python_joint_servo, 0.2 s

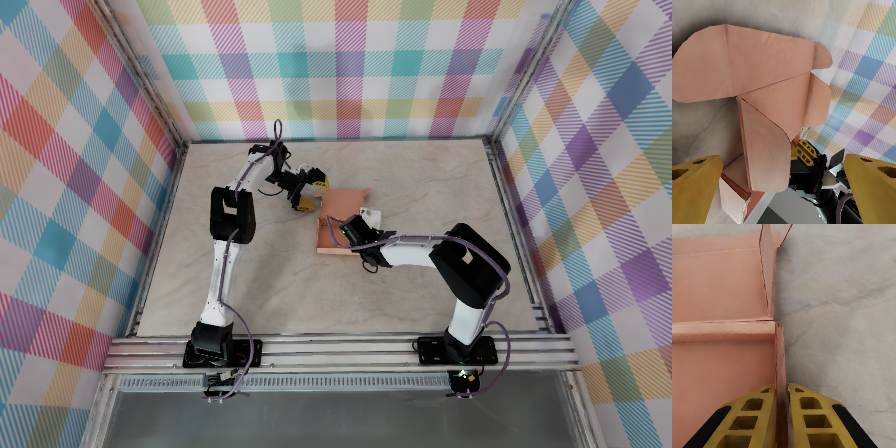R joints 45 102 50 -6 28 41, 332 -85 36, 65 -1 -76, -5 -100 -3, 6. L joints -12 153 134 -72 61 -18, 463 57 66, -19 -85 -48, 22 -52 82, 89. Camera -162 0 963, 50 0 -86, -1 -100 -1
right.servo_j([0.789, 1.784, 0.876, -0.110, 0.493, 0.714])
right.gripper.move(0.006)
left.servo_j([-0.208, 2.666, 2.341, -1.254, 1.069, -0.319])
left.gripper.move(0.089)

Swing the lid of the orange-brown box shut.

right.servo_j([0.788, 1.785, 0.887, -0.120, 0.491, 0.713])
right.gripper.move(0.000)
left.servo_j([-0.211, 2.642, 2.299, -1.220, 1.064, -0.328])
left.gripper.move(0.090)
